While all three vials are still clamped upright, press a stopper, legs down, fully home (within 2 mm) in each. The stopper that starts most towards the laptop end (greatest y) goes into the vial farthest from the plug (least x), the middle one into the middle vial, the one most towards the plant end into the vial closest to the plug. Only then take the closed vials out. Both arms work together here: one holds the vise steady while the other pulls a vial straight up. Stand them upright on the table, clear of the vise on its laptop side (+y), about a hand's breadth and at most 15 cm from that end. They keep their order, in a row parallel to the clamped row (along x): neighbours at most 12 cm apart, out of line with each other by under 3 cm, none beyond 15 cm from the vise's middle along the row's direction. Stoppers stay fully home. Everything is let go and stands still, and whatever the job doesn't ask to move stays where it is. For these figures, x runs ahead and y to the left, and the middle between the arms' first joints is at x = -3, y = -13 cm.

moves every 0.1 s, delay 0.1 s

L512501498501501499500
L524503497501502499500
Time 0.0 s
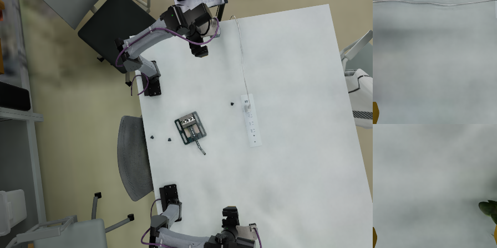C586 R552742165542590510518502402093 L521741360546588506517497402093

L546514492502504497487
L563522488503504495487
L572531479504504492482
L575538474504503490488
L572542466504502488484
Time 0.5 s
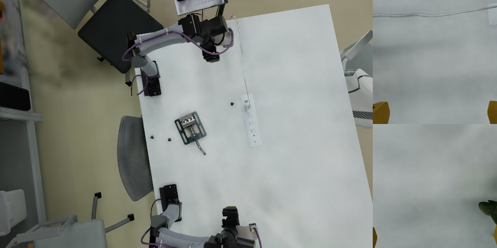C586 R552742165542590510518502402093 L538751353546589502507499400073

L571542462503502486490
L564543455502502485485
L560544452501501484490
L549546446500501484487
L543546443499501483492
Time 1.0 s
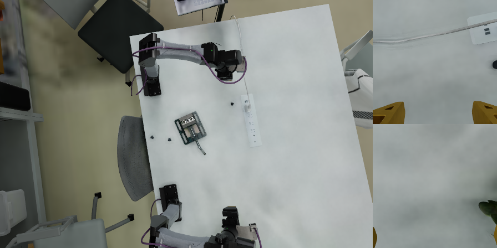C586 R552742165542590510518502402093 L559777331553585500496502400047

L533546441498501483500
L527545440497501482500
L519538449496500483500
L514531456495499484500
L513519471495497486500
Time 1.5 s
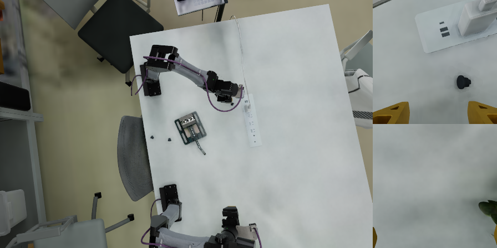C586 R552742165542590510518502402093 L562800308560579494488502401043

L513512481496497488500
L513503491497497490500
L511499496498497493500
L509497498499497495500
L507499499499497496500
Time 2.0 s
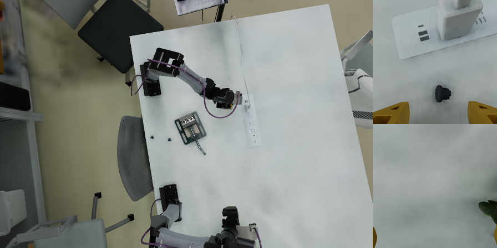C586 R552742165542590510518502402093 L564803304566574493489500401043

L505500499499498497500
L505501499499498497500
L503502499
L501502499
hold
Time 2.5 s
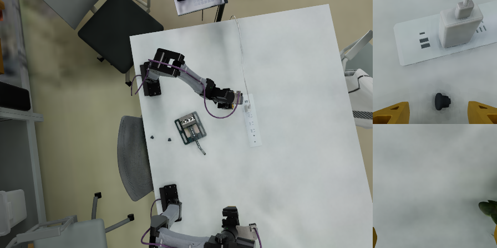C586 R552742165542590510518502402093 L565802303569572493491499400043

hold
hold
hold
hold
L503509498
L507518496501501501500
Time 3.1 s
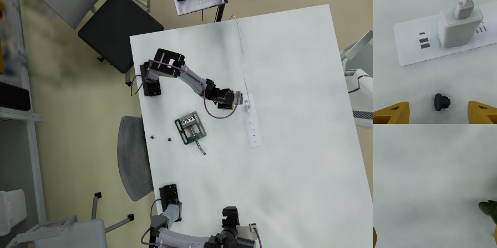C586 R552742165542590510518502402093 L566803303569572494491499400043

L507524495
L506522495
L507512495
L507506496499501496500
L505503498
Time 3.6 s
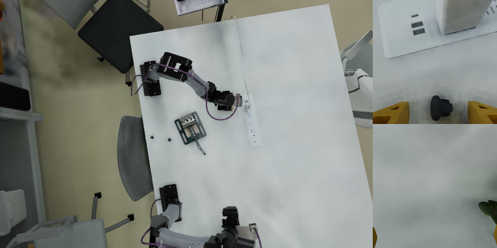C586 R552742165542590510518502402093 L567812302567574494491500400043

L503501499
L502499499
L502499499
hold
hold
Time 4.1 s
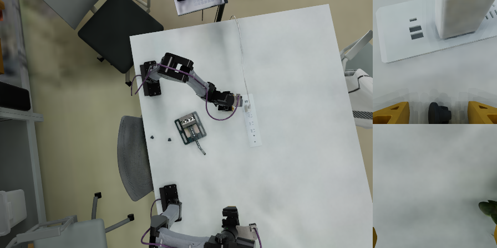C586 R552742165542590510518502402093 L568813302569572493491499400043

hold
hold
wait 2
L499500500500500501465
L499500500500500501465
L499500500500500501483
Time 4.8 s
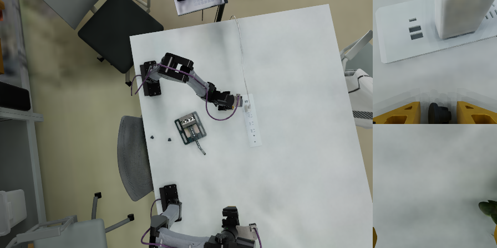C586 R552742165542590510518502402093 L568813302569572493491500400010

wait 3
L499490500
L499479500
L495481500499487505500
L491483500498474508500
L486486500498460506500
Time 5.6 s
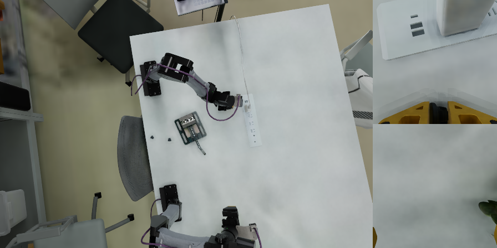C586 R552742165542590510518502402093 L566812301565576499498500400010

L483490503499451503500
L481499511502451499500
L480507517504455498500
L482511521506464497500
L488509519505472495500
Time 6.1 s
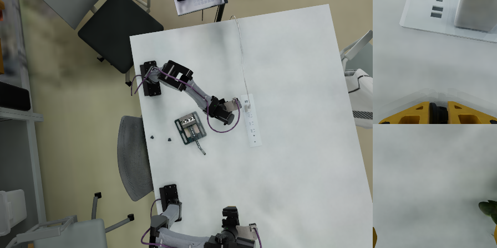C586 R552742165542590510518502402093 L561812298559576528543501410010

L494502515504481495500
L497498512503488496500
L498498511503492499500
L498498510503494500500
L498498509503496500500
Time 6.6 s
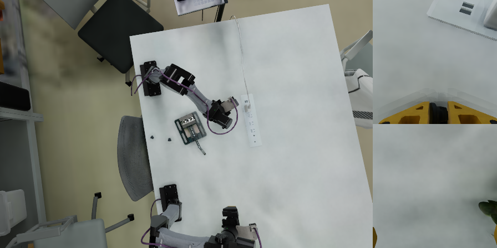C586 R552742165542590510518502402093 L560813299558573536554498416010

L498498508503496500500
L499498506503497500500
L500498503
L501499502
hold
